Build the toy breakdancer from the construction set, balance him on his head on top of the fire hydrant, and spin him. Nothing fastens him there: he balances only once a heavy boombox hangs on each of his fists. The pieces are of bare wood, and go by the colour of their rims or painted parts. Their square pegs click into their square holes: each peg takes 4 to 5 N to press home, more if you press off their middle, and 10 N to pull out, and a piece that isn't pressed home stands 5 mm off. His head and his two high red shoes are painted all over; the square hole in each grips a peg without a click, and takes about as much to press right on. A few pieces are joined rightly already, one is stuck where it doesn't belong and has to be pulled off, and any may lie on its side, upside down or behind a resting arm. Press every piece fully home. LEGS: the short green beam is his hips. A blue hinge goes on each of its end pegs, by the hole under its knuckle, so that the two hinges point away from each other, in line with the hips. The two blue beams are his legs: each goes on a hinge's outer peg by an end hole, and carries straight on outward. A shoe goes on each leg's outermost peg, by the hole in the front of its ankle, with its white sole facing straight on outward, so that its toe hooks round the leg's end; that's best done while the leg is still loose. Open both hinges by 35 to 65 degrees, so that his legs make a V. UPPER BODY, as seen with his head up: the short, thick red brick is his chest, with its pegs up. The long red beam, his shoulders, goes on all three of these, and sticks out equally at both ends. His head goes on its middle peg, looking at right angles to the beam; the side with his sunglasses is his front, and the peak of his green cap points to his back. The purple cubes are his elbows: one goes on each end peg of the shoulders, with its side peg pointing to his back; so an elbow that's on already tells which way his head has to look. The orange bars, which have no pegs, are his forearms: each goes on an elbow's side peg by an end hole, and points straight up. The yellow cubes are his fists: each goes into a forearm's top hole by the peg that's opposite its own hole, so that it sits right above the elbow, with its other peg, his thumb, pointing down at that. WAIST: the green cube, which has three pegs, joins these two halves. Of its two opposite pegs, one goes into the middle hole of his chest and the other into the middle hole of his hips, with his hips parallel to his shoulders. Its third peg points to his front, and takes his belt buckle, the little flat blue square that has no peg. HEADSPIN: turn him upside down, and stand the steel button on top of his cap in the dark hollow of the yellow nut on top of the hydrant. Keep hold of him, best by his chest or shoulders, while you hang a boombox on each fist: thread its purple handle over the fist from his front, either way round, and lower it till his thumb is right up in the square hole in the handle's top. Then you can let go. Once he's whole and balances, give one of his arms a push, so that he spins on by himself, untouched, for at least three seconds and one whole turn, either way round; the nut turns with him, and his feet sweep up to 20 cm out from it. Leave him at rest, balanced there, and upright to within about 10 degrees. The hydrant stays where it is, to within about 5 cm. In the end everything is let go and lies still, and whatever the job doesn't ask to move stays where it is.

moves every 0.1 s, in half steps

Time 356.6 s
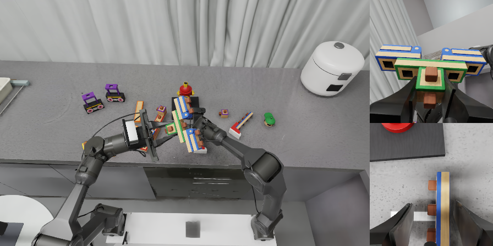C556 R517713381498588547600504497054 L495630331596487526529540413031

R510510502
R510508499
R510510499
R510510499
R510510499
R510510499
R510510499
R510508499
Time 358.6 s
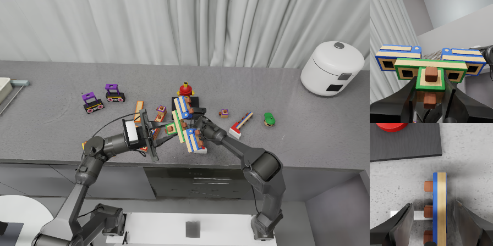C556 R518714381499589546600503496054 L495630331596487526529540413031

R500502500500500500460
R500500500500500500460
R500500500500500500460
R499500499500500500474
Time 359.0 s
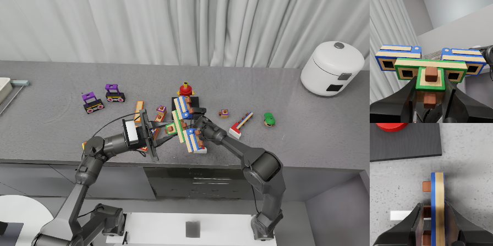C556 R518714381499589546600503496026 L495630331596487526529540413031

R499500499500500500474
R500500500500500500474
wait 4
R504466501503496497490 L498482507500498492490
R508430506506494494490 L497464511502494484490
R521426527517480483490 L491438522499488473490
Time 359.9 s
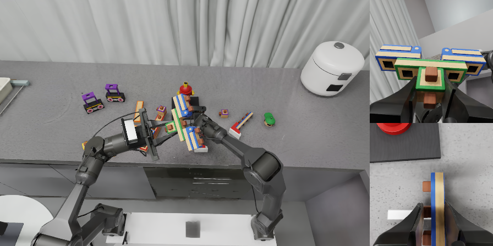C556 R518710382501589546600500498026 L495627332595482527532538413031

R532434547527466474490 L485422531496482465490
R539448560533456465490 L480414534495480460490
R538454566537452461490 L474414533492480460490
R533454563538450458490 L473422532489482460490
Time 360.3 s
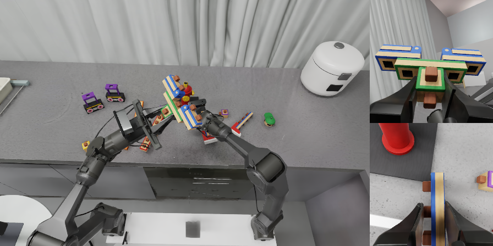C556 R524704390503581558596482520026 L491616338584464540549523416031

R529454559536450457490 L471426528487484463490
R526452553535450455490 L473438526484486466490
R523450550535450455490 L473444524484488469490
R520450547535452453490 L476454521484492471490
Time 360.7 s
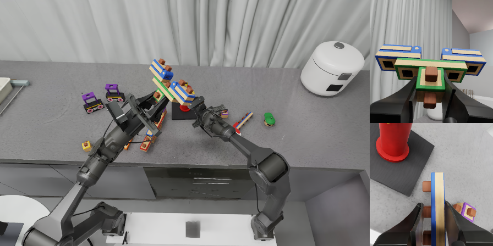C556 R529700398504571571580456540026 L486609346570455555561498421031

R516448543533452451490 L480460517482494473490
R513450537531452451490 L487468512481498477490
R511450534529452450490 L493472507481500480490
R508452528529452450490 L499478501481504483490
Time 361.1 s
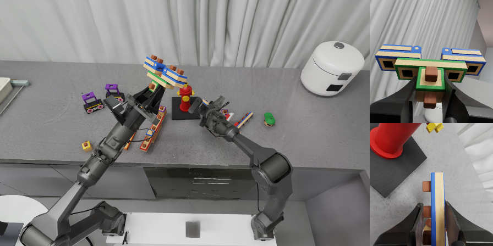C556 R532696405501560580553432550026 L483609353560459568562470427031

R505454526528452448490 L503480494482506484490
R502456520528452448490 L509482489483508486490
R500458517526454447490 L513482485485510487490
R498460513525456448490 L516486482486510491490
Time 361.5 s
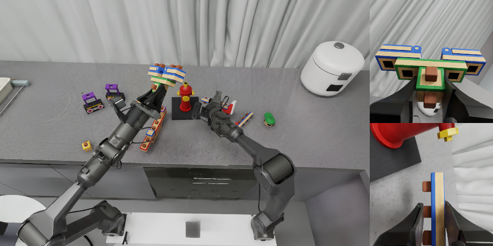C556 R533692408495551586517416551026 L484614356559472576555445437031

R496462510524456447490 L514488483487510493490
R492456500524454450490 L509494483489508497490
R486448491526452452490 L503498486487506498490
R478434474529450458490 L495506489487504501490
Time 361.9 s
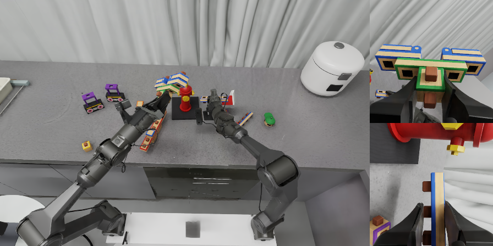C556 R532688409484544588480411541026 L486625358561492579553430452031

R472424463530448462490 L487508490487502501490
R468418450533446465490 L480510491489500503490
R469418441536448465490 L476514490490500504490
R470422434537450467490 L472518485490502507490
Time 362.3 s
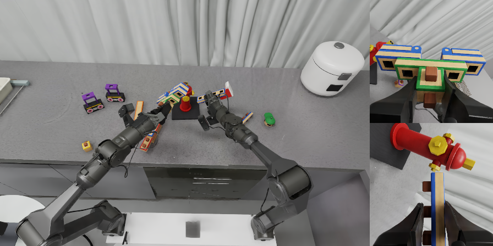C556 R526676401464534587454413515026 L486637357562514577553420472031

R470428432539452468490 L471522487490502507490
R474436430536456471490 L471522484489502505490
R484454452530472482490 L472496494503496506490
R485456450530472485490 L470502492500496506490
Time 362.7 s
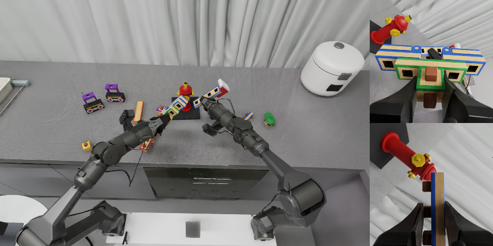C556 R522666391447526581439423485026 L485648353566530569553416485031

R486454439536470482490 L472508488496496504490
R477448422539462479490 L474524478487500504490
R472446410543458478490 L479526470483504503490
R472450408544458480490 L482528464480506502490
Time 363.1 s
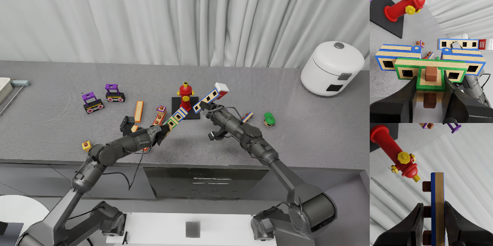C556 R519659378435517574434439456026 L485656347570542557552415499031

R475462416541462480490 L485518467486506503490
R479468429536468485490 L488514470490504501490
R478478443524474491490 L488504481496502501490
R475484451516480496490 L489500488500500500490
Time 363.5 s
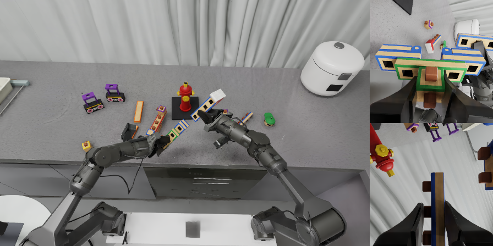C556 R516653366424511564438458433026 L486661339575549545551415509031

R472490463507484502490 L487496498504498501490
R471494470500486506490 L486494503507498502490
R472498480497490508490 L484492510510496504490
R478498488494492508490 L487490512511494503490
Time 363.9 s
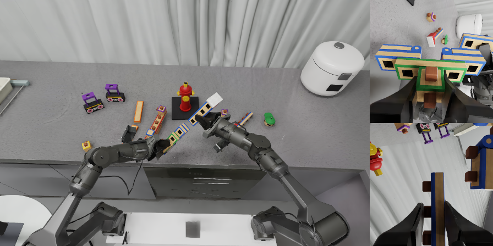C556 R513652361420510559442463427026 L486662337576550541550414511031

R485498495494496508490 L486490517513492504490
R489496500493498510490 L484488518514492503490
R490498501493498510490 L485488520514492503490
R491498503493498510490 L485490520513492504490
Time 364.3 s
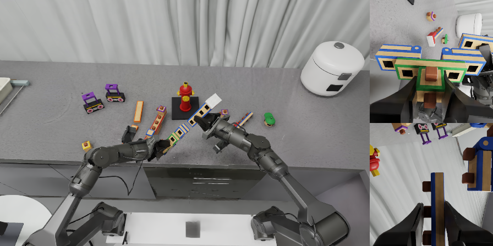C556 R513652360419509558443464426026 L486662337577550540550414512031

R491498503493498510490 L485488520514492506490
R489498503493498510490 L485488520513492504490
R490498504491500508490 L485488520514492503490
R491498503490500510490 L485488520514492503490
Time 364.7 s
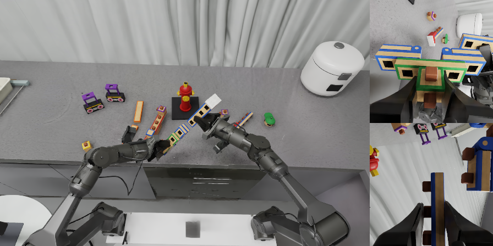C556 R513652360419509558443464426026 L486662336577550540550414512031

R491498506490500510490 L484488521515492505490
R493498507491500511490 L484488521515492505490
R493498507493500510490 L484488521515492505490
R493498507493500510490 L484488521515492505490
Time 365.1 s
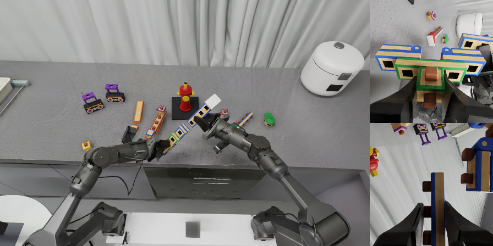C556 R513652360419510558443464426026 L486662336577550540550414511031

R491498506491500511490 L484488521513490504490
R491498506491500511490 L484488521513490504490
R491498506490500510490 L484488521514490503490
R491500506490500510490 L484488521515492505490
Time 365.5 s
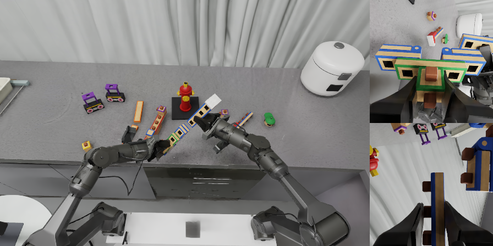C556 R513652360419509558443464426026 L486662336577550540550414512031

R491498506490500510490 L484488521515492505490
R491498506493500510490 L485488522515492505490
R493498507493500510490 L485488522515492505490
R493498507493500510490 L485488522515492505490
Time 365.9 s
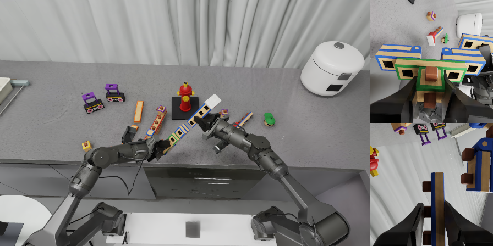C556 R513652360419510558443464426026 L486662336577550540550414512031

R491498506491500511490 L485488522515492505490
R491498506491500511490 L485488522515492505490
R491498506490500510490 L485488522515492505490
R491498506490500510490 L485490520513492504490
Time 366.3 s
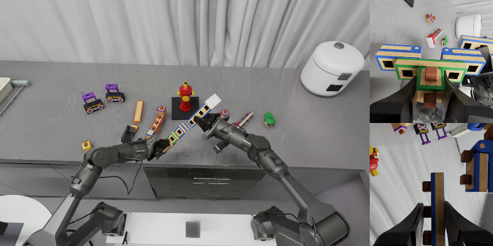C556 R513652360419509558443464426026 L485662337576550542551414510031

R491498506490500510490 L488492514508494503490
R493498507491500511490 L493492510506496503490
R493498507493500510490 L496492507
R491498506493500510490 L496492507
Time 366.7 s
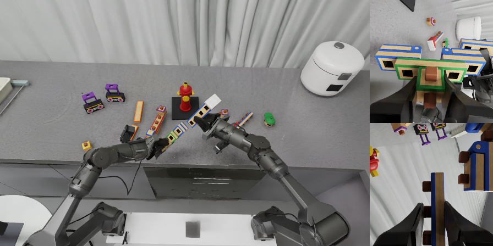C556 R512652360419510558443464426026 L484662338574550544552415509031

R491498506491500511490 L496490507
R491498506491500511490 L497490506
R493498507491500511490 L497490506
R486500500488500511490 L497490506
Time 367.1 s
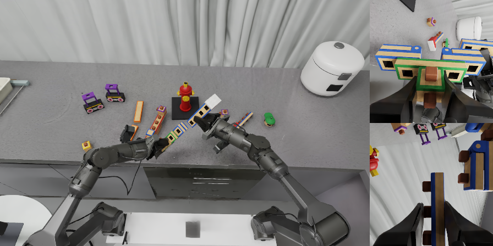C556 R512652360419509558443465426026 L484662338574550544552415509031

R482500495487498510490 L497490506
R482502493484500510490 L497490506
R483502494484500510490 L497490506
R485502495486500508490 L497490506
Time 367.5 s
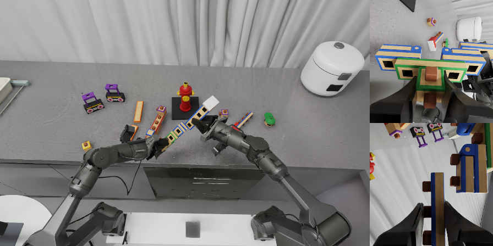C556 R510652357418511556445462426026 L484662338574550544552415509031

R484500498486500508490 L497490506
R486500500487502507490 L499490504
R489498503489502508490 L499492504
R493494507491504508490 L499496501
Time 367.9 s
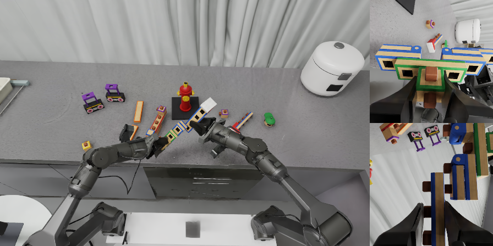C556 R509653355417513555445460426026 L484661339574550545552415508031

R493494510493504510490
R494494511493504510490
R494494511493504507490
R496496510491504508490
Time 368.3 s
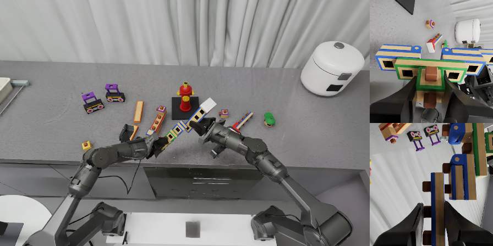C556 R509653355417512555445460426026 L484661339574550546552415508031

R496496510491504508490
R494494511491502508490
R494494511491502508490
R494494511493502510490
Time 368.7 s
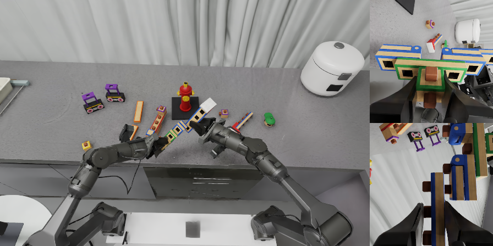C556 R509653355417513555445460426026 L484661339574550546552415508031

R494494511493504510490
R494494511493504510490
R494496511491504508490
R494496511491504508490
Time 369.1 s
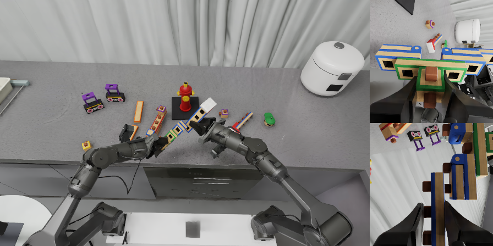C556 R509653355417512555445460426026 L484661339574550546552415508031

R494496511491502508490
R493494515491502508490
R488492520491502508490
R487490524493504510490
R485492528491504508490
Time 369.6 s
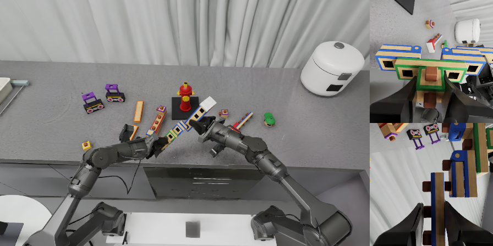C556 R508652356417512555446461426026 L484661339574550546552415508031

R487496524491504508490
R490498521491504508490
R491500517491502508490
R491500517491502508490
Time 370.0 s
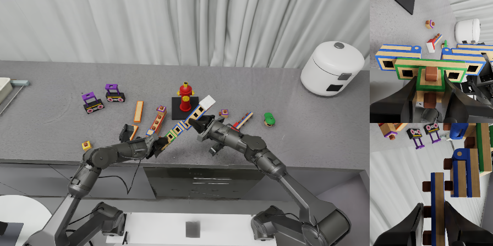C556 R508651357417512555446461426026 L484661339574550546552415508031

R490500515491502508490
R493498515491504508490
R493498515490504510490
R493498515490504510490
R491498514490502510490
R490496515490502510490
R490496515490502510490
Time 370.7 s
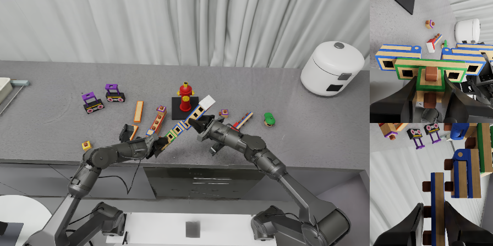C556 R508651357417512555445461426026 L484661339574550546552415508031

R488496514490502510490
R488498514490502510490
R488498514490502510490
R490500515490502510490
R491498514490502510490
R490498513490502510490
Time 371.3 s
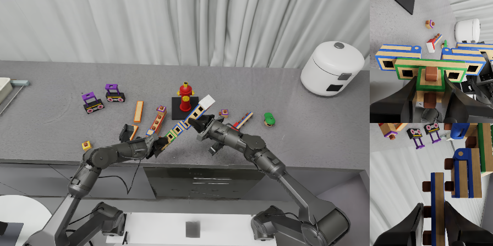C556 R507651357417512555446461426026 L484661339574550546552415508031

R490498513491502508490
R490498513491502508490
R490498513490502510490
R488496514491502508490
R486496517491502508490
R484496518490502510490
R483496519491502508490
R486498517491502508490
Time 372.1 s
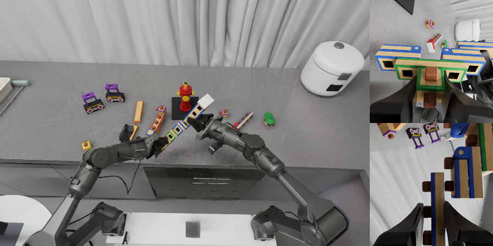C556 R506651358417511554446461425026 L484661339574550546552415508031

R488498517491502508490
R491498517491504508490
R491496514490504510490
R491496514490502510490
R491496514490502510490
R491498514490502510490
R491498514491502508490
R491498514491502508490
R490498513490502510490
R491498511490502510490
R489498508490502510490
R487496507490500510490
R486494505491500508490
R486494505490500510490
R487494507491500508490
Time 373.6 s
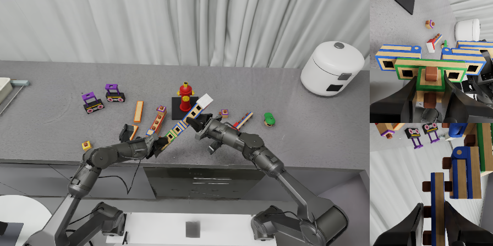C556 R506651357416511554447461425026 L484661339574550546552415508031

R489496508491502508490
R490496507491502508490
R490496510491502508490
R491496511491502508490
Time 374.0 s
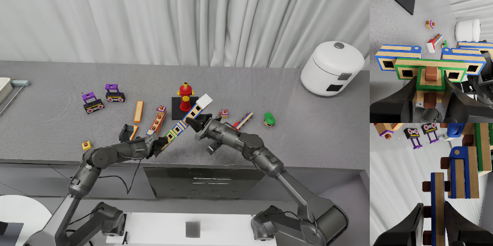C556 R505651357416511553447461425026 L484661339574550546552415508031

R493496510491502508490
R493496510491502508490
R490496510491502508490
R490496507491502508490
R490494507494500508490
R490494507494500508490
R490494507491500508490
R489494505491500508490
R489494505491500508490
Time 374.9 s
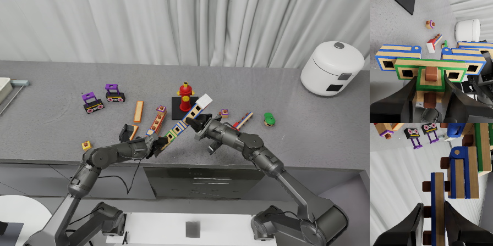C556 R505651357416511553447461425026 L484661339574550546552415508031

R490494507493500510490
R490494507493502510490
R490494507493500510490
R490496507491502508490
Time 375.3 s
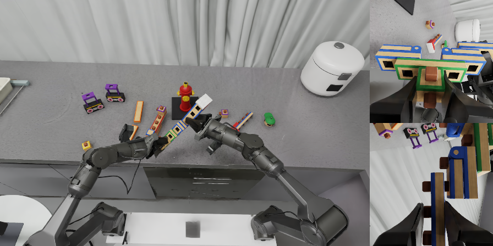C556 R505650357416511553447461424026 L484661339574550546552415508031

R491496508491502508490
R491496508490502510490
R482486493491496511490 L501506504497498500490
R474476478493490515490 L500512508
R475476483493490515490 L500512508
R469470471493486515490 L498518513496496504490
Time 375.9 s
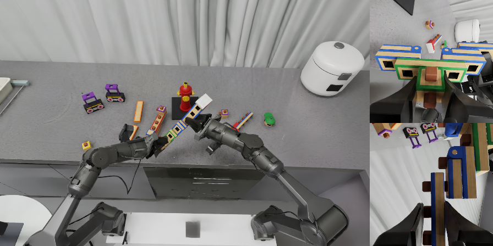C556 R505650357416511553447461425026 L484661339574549546552415508031

R464466463494482517490 L498524516493496504490
R464464460494482517490 L498526516493496504490
R461462457494480517490 L498526516493496504490
R460460453494478520490 L495526515493496504490
